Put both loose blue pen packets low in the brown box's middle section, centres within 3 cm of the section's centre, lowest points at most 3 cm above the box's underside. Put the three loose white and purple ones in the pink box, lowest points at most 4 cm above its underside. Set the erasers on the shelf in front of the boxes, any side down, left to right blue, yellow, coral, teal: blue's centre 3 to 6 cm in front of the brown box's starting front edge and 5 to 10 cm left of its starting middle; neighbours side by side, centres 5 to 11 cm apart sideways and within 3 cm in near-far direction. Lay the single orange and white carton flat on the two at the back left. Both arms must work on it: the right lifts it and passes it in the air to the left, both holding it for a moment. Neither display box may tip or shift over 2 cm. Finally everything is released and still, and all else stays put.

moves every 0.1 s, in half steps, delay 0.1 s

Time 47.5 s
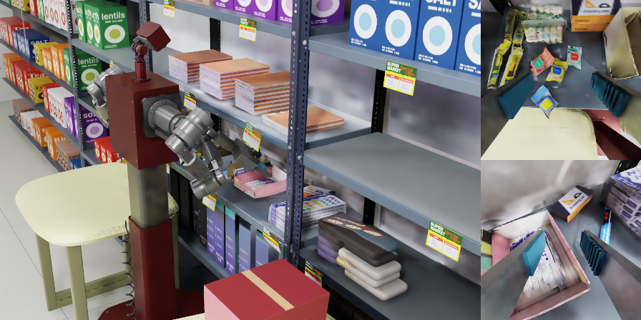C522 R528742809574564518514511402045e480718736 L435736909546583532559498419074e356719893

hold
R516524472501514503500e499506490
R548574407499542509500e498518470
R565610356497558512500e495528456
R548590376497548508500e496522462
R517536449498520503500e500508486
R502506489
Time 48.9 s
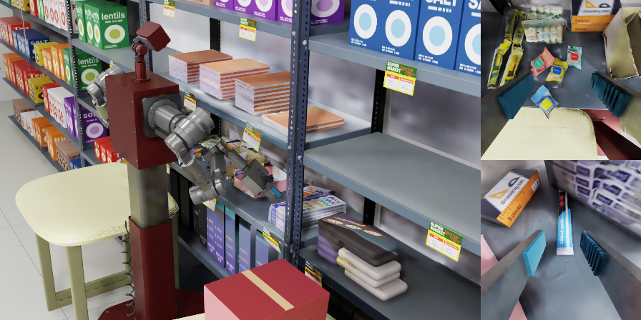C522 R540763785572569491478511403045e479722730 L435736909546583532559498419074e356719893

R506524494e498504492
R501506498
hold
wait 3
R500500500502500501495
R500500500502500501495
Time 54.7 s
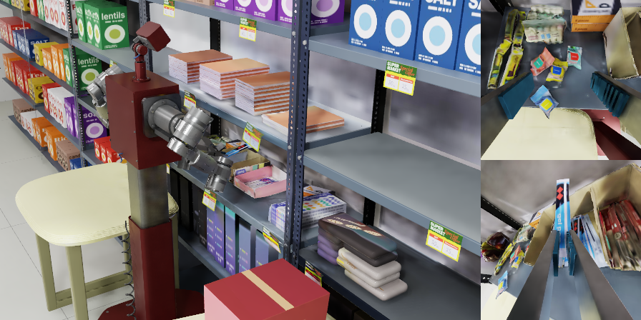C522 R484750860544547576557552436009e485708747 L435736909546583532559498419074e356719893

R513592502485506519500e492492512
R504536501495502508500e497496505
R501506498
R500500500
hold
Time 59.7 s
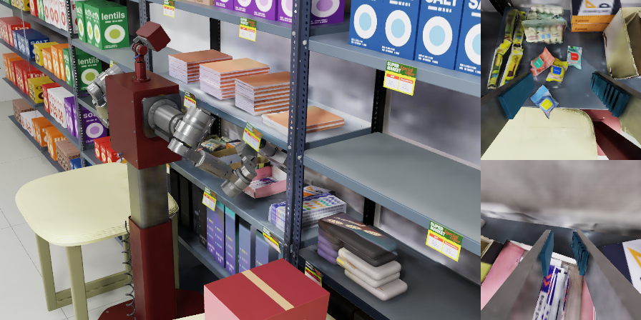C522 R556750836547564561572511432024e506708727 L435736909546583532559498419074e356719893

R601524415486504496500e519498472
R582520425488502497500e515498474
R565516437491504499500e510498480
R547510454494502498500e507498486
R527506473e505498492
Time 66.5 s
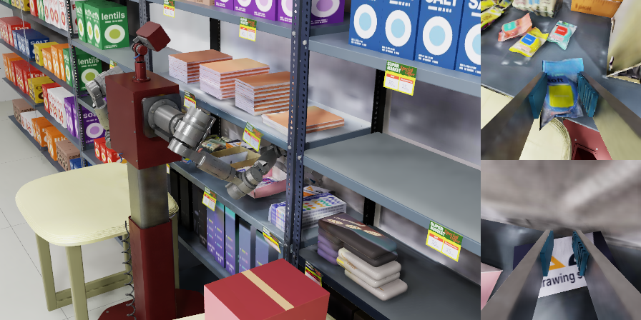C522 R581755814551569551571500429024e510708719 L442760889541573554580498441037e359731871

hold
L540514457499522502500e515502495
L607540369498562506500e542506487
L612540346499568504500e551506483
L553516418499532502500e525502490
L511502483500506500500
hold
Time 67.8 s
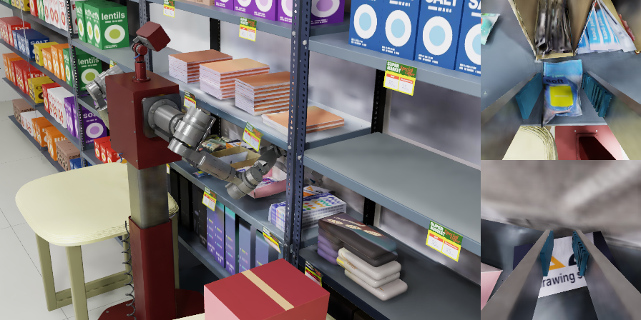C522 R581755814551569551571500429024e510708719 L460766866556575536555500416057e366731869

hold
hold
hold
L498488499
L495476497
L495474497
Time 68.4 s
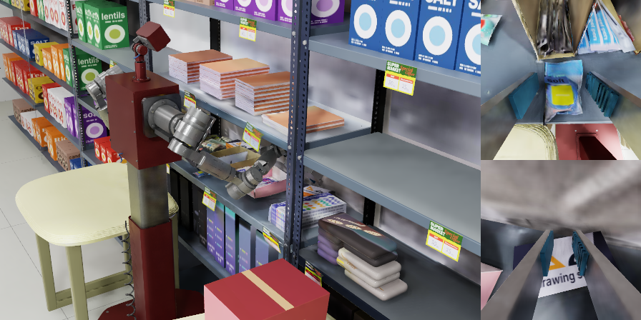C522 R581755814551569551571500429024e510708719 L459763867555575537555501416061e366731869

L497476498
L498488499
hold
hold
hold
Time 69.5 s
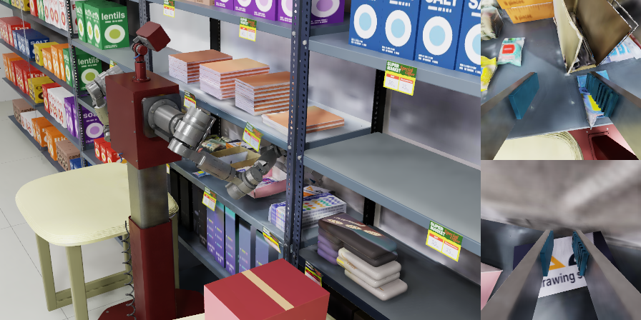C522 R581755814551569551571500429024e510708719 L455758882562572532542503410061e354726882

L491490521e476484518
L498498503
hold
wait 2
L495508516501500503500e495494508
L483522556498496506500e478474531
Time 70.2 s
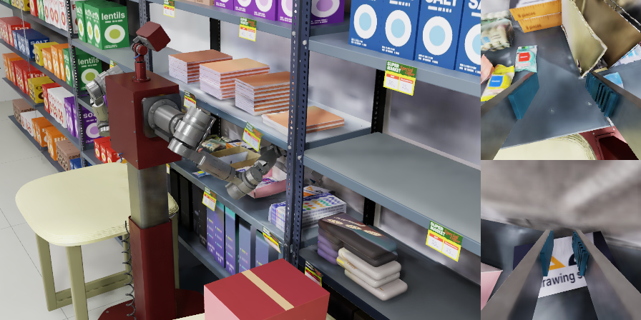C522 R581755814551569551571500429024e510708719 L453756887565570530539504408061e346721888

L467532602493490507500e457452551
L456524634491484506500e447438556
L455508631493482503500e451440547
L469498592496488499500e467458529
L488496537e485482512
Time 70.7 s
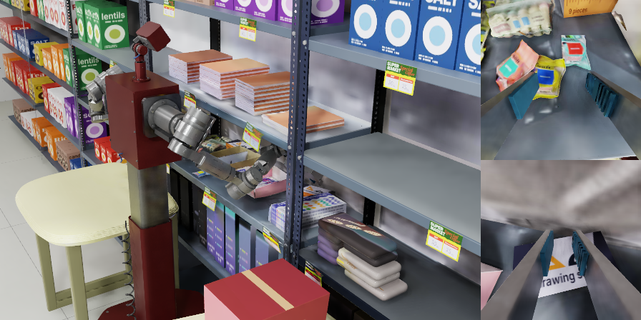C522 R581755814551569551571500429024e510708719 L443761914558575533549501413061e337710898

L497498508
hold
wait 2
L506512502e505506496
L514536504e513516492
L515540503e514516490
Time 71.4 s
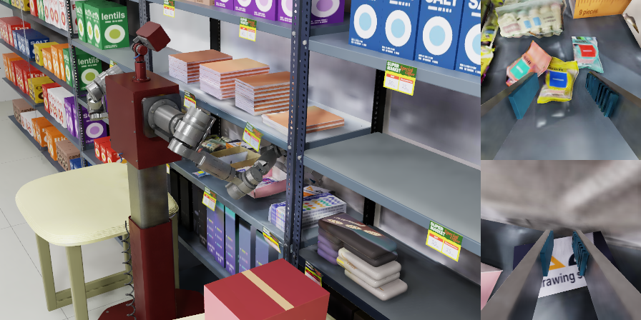C522 R581755814551569551571500429024e510708719 L444764917558575533550500413061e335709899

L507520500e508508495
L503504499
hold
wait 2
L500500500500500500495
L500500500500500500495
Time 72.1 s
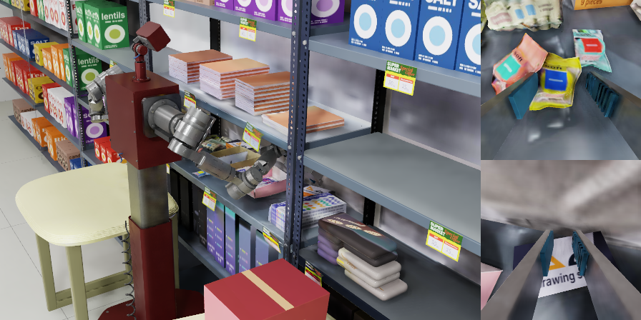C522 R581756814551569551571500429024e510708719 L445767917558575533550500413059e337710898

L500500500500500500490
L500500500500500500490
L500500500500500500490
L500500500500500500490
L500500500500500500490
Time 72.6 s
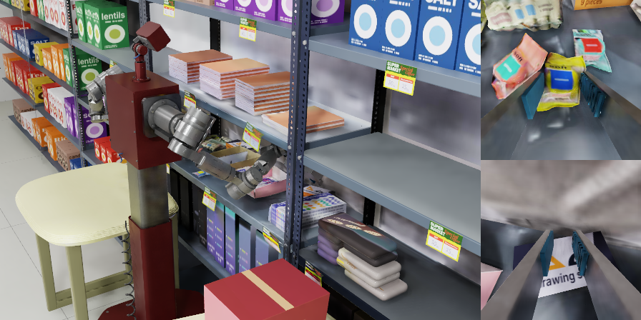C522 R581756814551569551571500429024e510708719 L445767917558575533550500413042e337710898

L500500500500500500490
L500500500500500500490
L500500500500500500490
L500500500500500500495
L500500500500500500495
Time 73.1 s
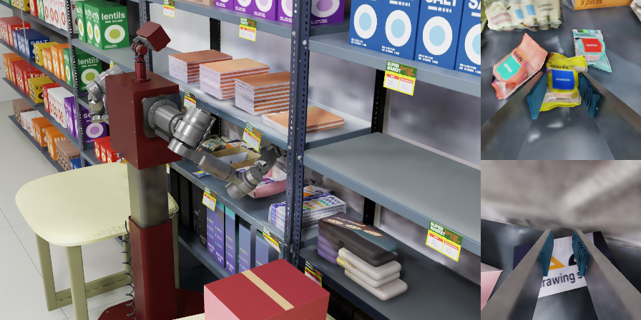C522 R581756814551569551571500429024e510708719 L445767917558575533550500413039e337710898

L500488500500500500495
L500476500500500500505
L500470500
L499470502
L500480500e504484519
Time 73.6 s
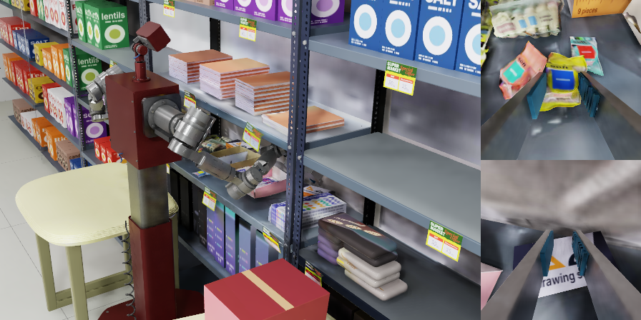C522 R581756814551569551571500429024e510708719 L445762917558575533550500413039e337709899

L500492500e502486516
hold
hold
hold
L503500492e507506497
L512500470503502502500e521524485
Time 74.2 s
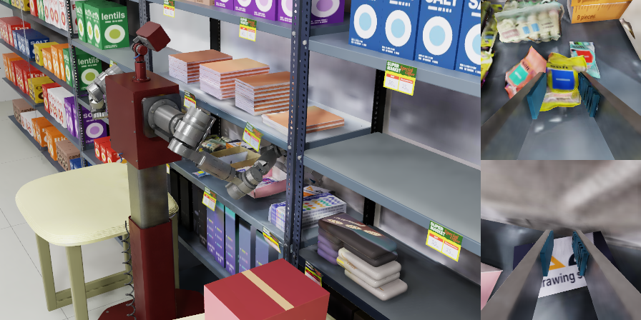C522 R581756814551569551571500429024e510708719 L445760917558575533550500413039e339709900

L524494444506502502500e539544470
L529486423e552558453
L529474416504496498500e561566435
L519464417504488498500e568568418
L503458426498480496500e567562405
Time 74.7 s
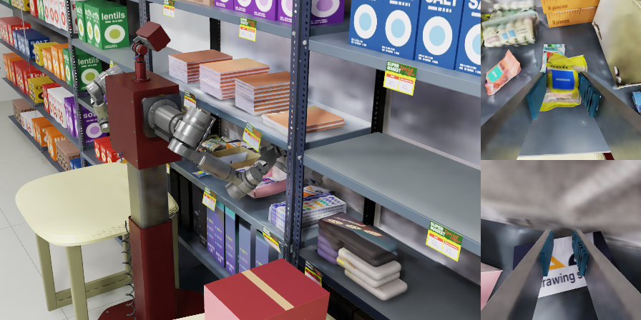C522 R581756814551569551571500429024e510708719 L451755898556573538552505415039e351722887

L488456435492472495500e561552399
L474462445488468497500e554540399
L466472454485470497500e546526408
L466482464485474497500e530516429
L478492479490484501500e519508455
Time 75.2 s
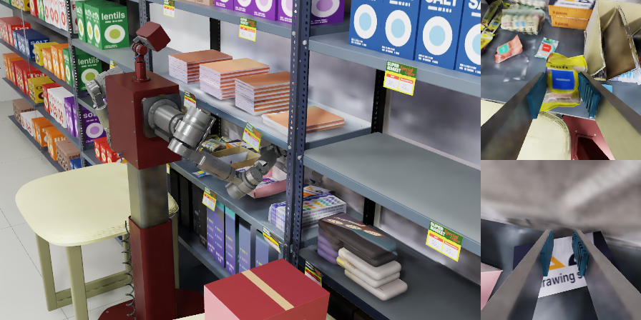C522 R581756814551569551571500429024e510708719 L445746885549575544571496429039e363732866

L492496490496494499500e509502482
hold
hold
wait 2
L506504494e504500501
L522510476500506500500e513500502
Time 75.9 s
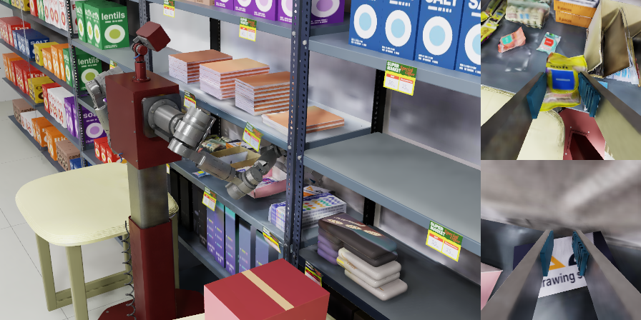C522 R581756814551569551571500429024e510708719 L444746882546577544574493433039e366732861

L542518454498510499500e522500503
L556528432498514499500e533498505
L562534419500518500500e538496508
L560538415502518501500e542494508
L556542417504518501500e545494508
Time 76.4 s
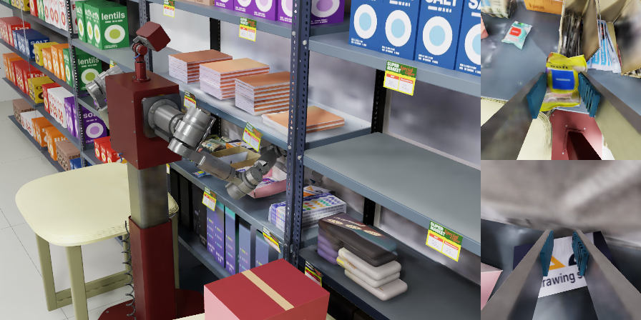C522 R581756814551569551571500429024e510708719 L456753867551577538567493426039e372732862

L547546424508518503500e542492508
L537544436511516502500e539490509
L529538452510512499500e534492510
L519530467507508500500e523492508
L511518483504506501500e514496504
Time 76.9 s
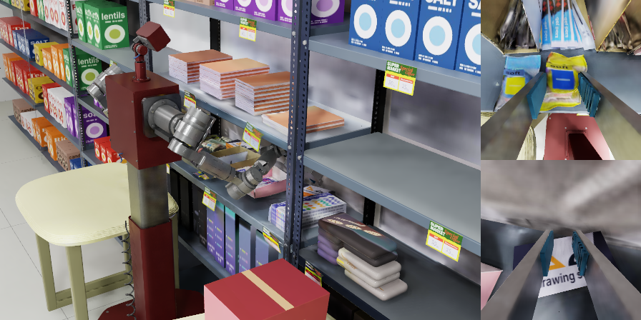C522 R581756814551569551571500429024e510708719 L466764851555575536556499417039e381730865

L505506496e505498503
hold
hold
hold
hold
L500500500500500500522
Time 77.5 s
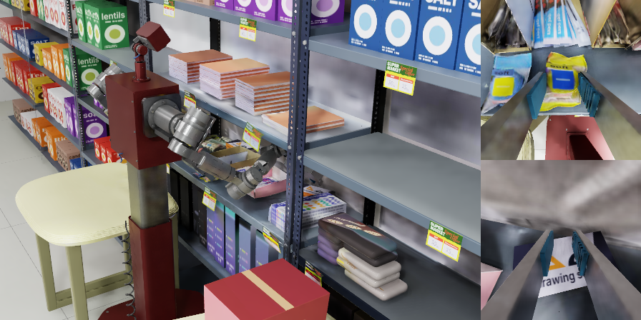C522 R581756814551569551571500429024e510708719 L467766849556575537555500416039e383730865

L500500500500500500522
L500500500500500500508
hold
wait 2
L497488498
L495476497
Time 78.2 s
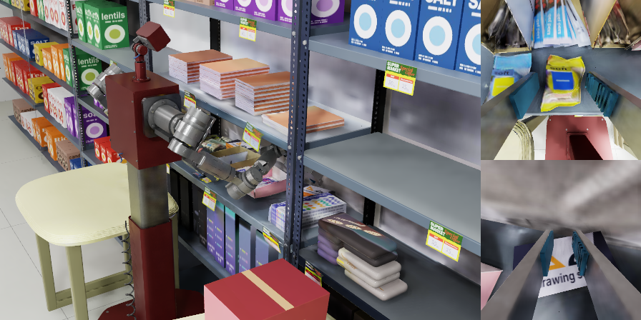C522 R581756814551569551571500429024e510708719 L467765850556575537555500416061e383730865

L495472497
L495476497
L498488499e497504486
Le494504487
hold
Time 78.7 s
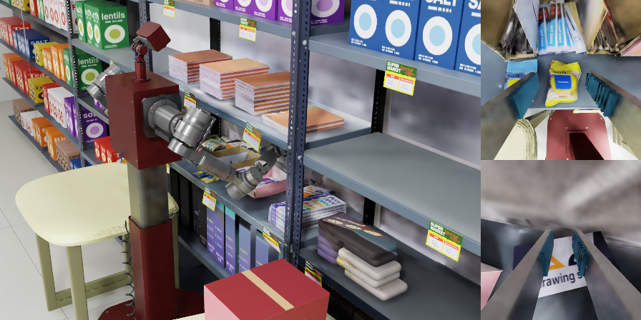C522 R581756814551569551571500429024e510708719 L466760849556575536555500416061e384729864

hold
hold
L499496504500498500500e496502495
L496490517497494498500e486506488
L492484538492488497500e470510483
L483482563491480499500e460512477
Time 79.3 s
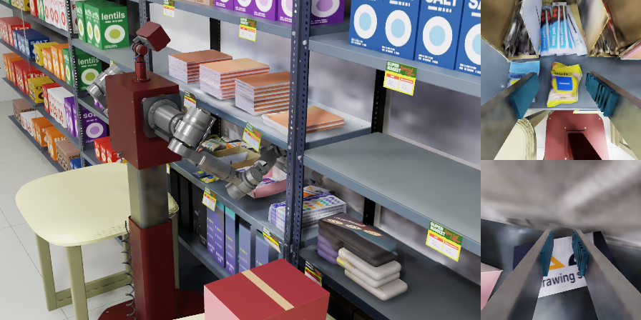C522 R581756814551569551571500429024e510708719 L466759851555575536557498418061e382730861

L470484586492476497500e454512472
L455488602496474499500e446512472
L442494608498472503500e451508473
L438500598499474504500e459504478
L441502583501478503500e466502483
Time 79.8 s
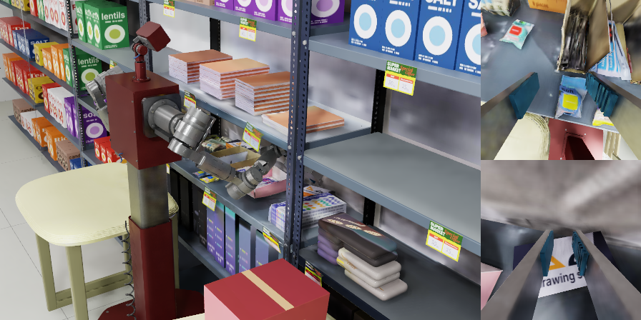C522 R581756814551569551571500429024e510708719 L454755877545577545575495434061e370733855

L462502551501486503500e479502489
L484502521501494503500e493500496
L497500505
hold
hold
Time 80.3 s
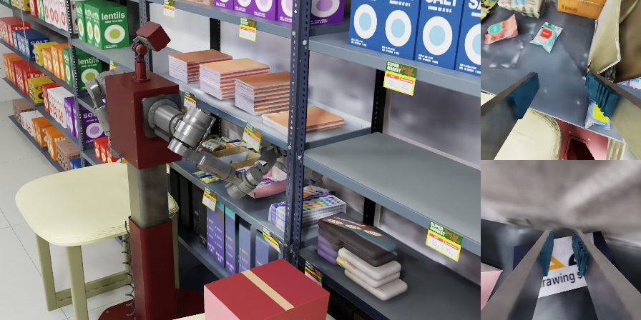C522 R581756814551569551571500429024e510708719 L449755884541577549579496439061e367733853

hold
L501502524503496499500e502500504
L503506588504482501500e514498512
L498508656507466500500e530494520
L484512693507458500500e537492527
L465518690504460501500e537490527
L459520655502466501500e530490524
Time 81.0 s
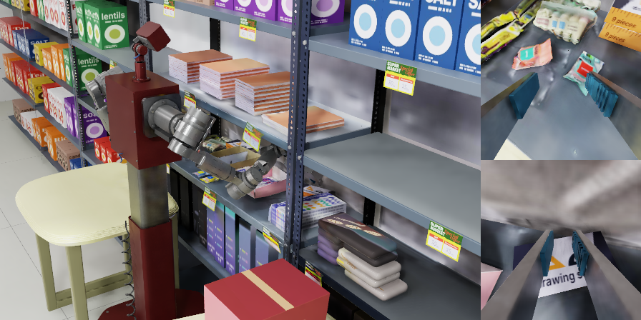C522 R581756814551569551571500429024e510708719 L446759922525575562593499463061e373732857

L469516595500478500500e521492516
L490504534500492500500e508498505
L498498506
hold
hold
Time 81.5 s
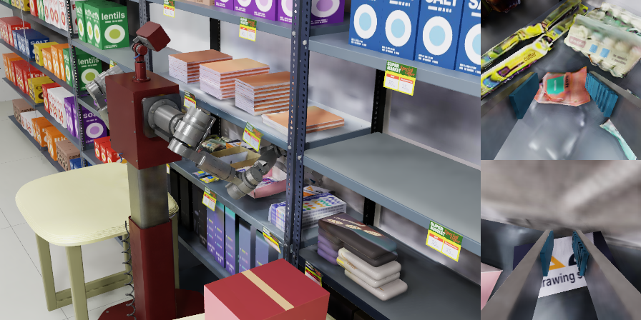C522 R581756814551569551571500429024e510708719 L442760934518575564596500473061e376731860

hold
L499506502500500500513
L499510504500500500513
L499510504
L499510504e487500516
L501510503e487500520
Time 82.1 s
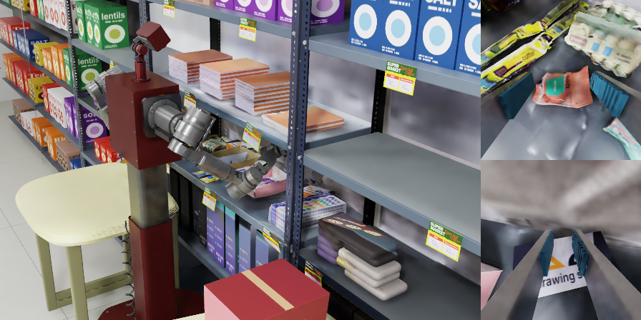C522 R581756814551569551571500429024e510708719 L442763935518575564596500473074e375731861

L499508504
L499506504
L501506503
L499506502
L499504502
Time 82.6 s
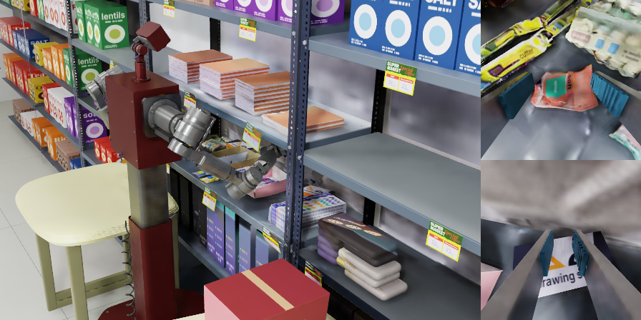C522 R581756814551569551571500429024e510708719 L442764936518575564596500473074e374731863

L501504503
L501504503e492500512
L499504502e492500512
L499504502
L501504503
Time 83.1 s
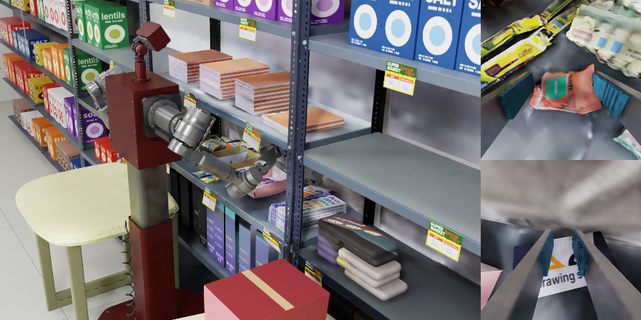C522 R581756814551569551571500429024e510708719 L442765936518575564596500473074e373731864

L501504503
L501504503
L499504502
L499504502
L500504500
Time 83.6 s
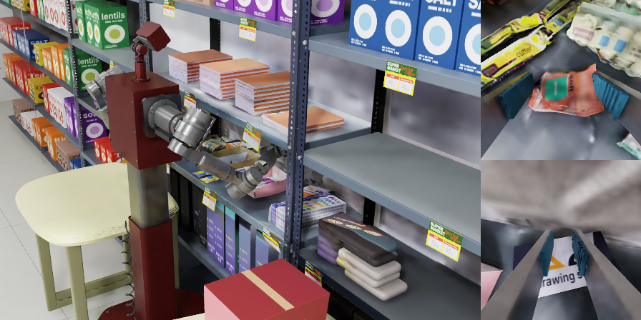C522 R581756814551569551571500429024e510708719 L442766937518575564596500473074e373731864

hold
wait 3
L499500502500500500495
L499500502500500500495
L500502500500500500490
L500500500500500500490
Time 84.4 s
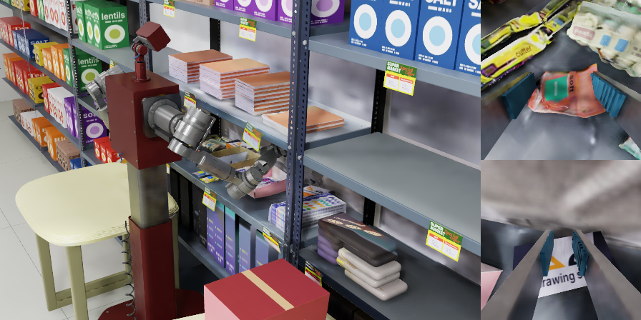C522 R581756814551569551571500429024e510708719 L442767937518575564596500473065e373731864

L500500500500500500490
L500500500500500500490
L500500500500500500490
L500500500500500500495
L500500500500500500495
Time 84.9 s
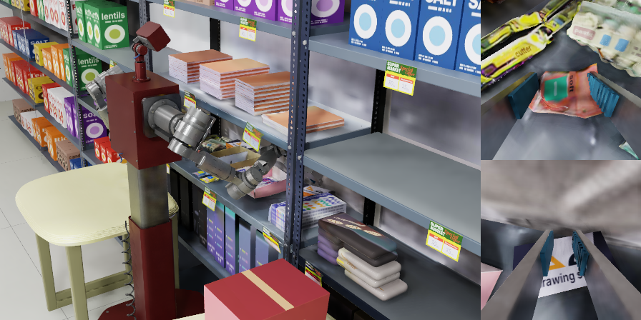C522 R581756814551569551571500429024e510708719 L442767937518575564596500473062e373731865

L500488500500500500495
L502476501500500500505
L502472501
L500472500
L500480500
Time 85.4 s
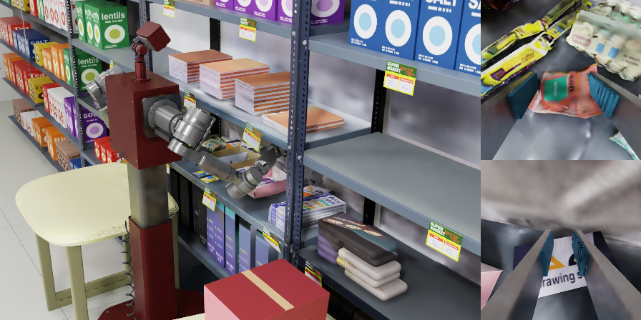C522 R581756814551569551571500429024e510708719 L442763937518575564596500473062e374730865

L500492500
hold
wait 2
L505498474503502499500e497504486
L518492407508506498500e489512450
L530478329510508492500e483518408
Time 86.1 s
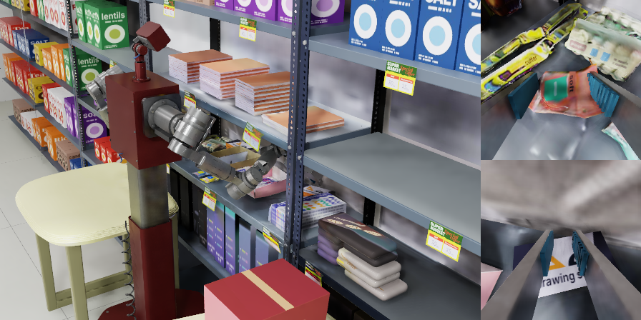C522 R581756814551569551571500429024e510708719 L443760932519573566596500472062e373731862

L532454279507508478500e478514380
L519430273502504468500e473504377
L505424310496502466500e475496395
L497444384494500477500e484494432
L495478456497498491500e494496472
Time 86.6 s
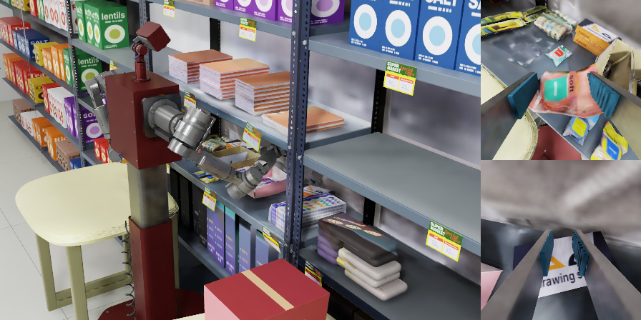C522 R581756814551569551571500429024e510708719 L448744880539565566592477468062e368732837

L498496492
hold
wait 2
L521504483500508500500e507500504
L570514436497526501500e528502519
L616524380495548504500e556500534
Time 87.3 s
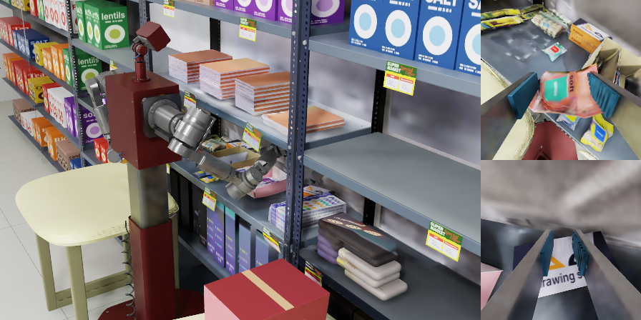C522 R581756814551569551571500429024e510708719 L451744876541565564591477465062e370732836

L630538344499562509500e575496546
L613554337505564515500e585488553
L578568365511558524500e587480554
L550572408514546526500e582474551
L525562454515530521500e564474541
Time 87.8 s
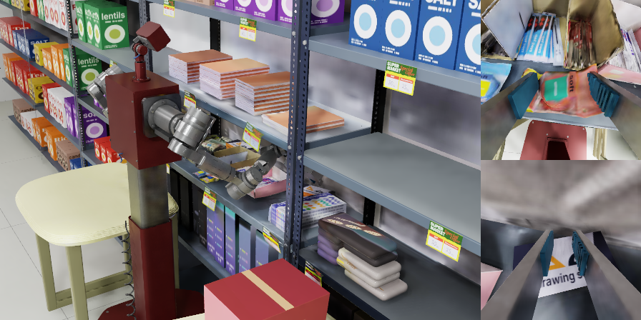C522 R581756814551569551571500429024e510708719 L478759839558572539563490423062e388730847

L511538483512516515500e539482525
L505514496506506506500e515492510
hold
hold
hold
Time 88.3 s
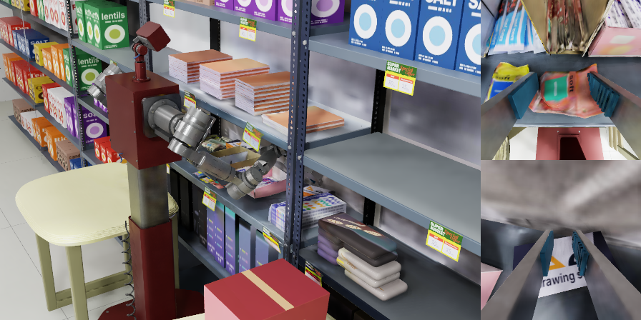C522 R581756814551569551571500429024e510708719 L480766836555575537555501417062e396726852

hold
L500500500500500500514
L500500500500500500512
L500500500500500500505
hold
hold
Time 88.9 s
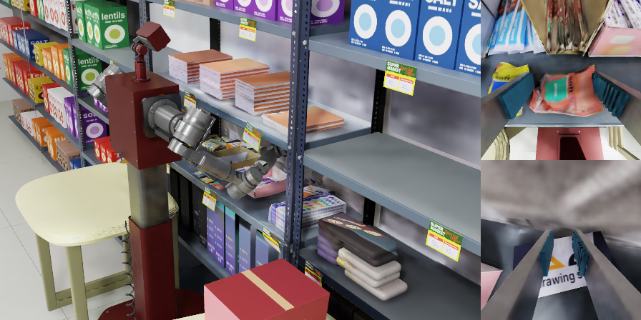C522 R581756814551569551571500429024e510708719 L480766836555575537555501417074e396726852

hold
L498488499
L495476497
L495472497
L497476498e494502487
L498486499e492504487
hold
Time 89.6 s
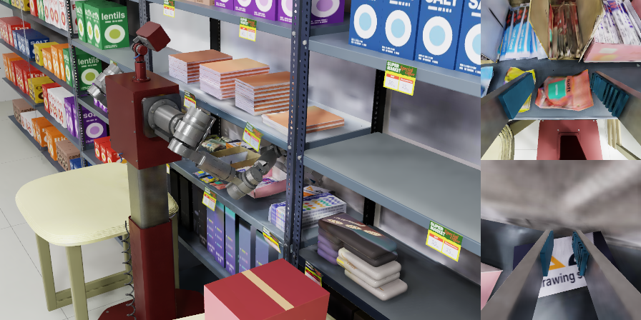C522 R581756814551569551571500429024e510708719 L479760835555575537555501416074e396726851

hold
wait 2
L495500508498498499500e490504505
L480498537492490497500e470514514
L460494576489482495500e444522523
L439488615488472492500e422528532
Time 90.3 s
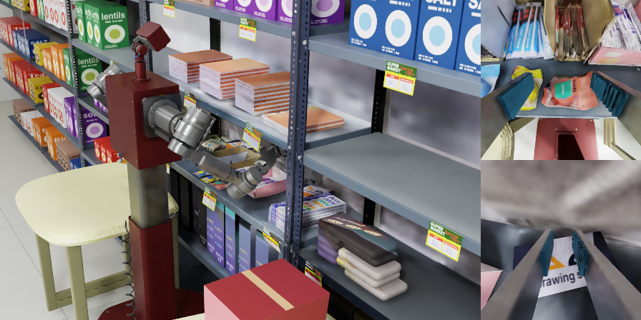C522 R581756814551569551571500429024e510708719 L477759839555575536559496419074e392728852

L419480646492466490500e405526536
L402470661498464489500e398518536
L389460666505462489500e396510535
L388454649511468490500e405502532
L405456617513476494500e423498524
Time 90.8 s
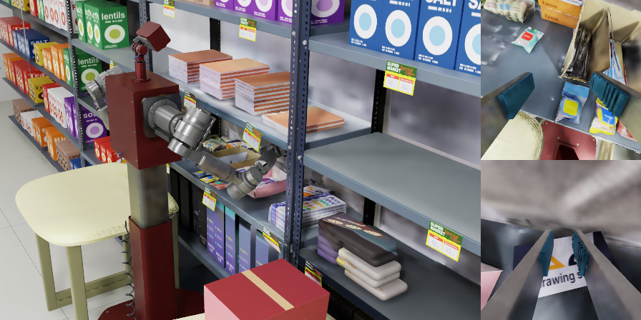C522 R581756814551569551571500429024e510708719 L453751878550570551579487441074e369733860

L440470571509484497500e454496513
L476490525504494498500e481498507
L497498505
hold
hold
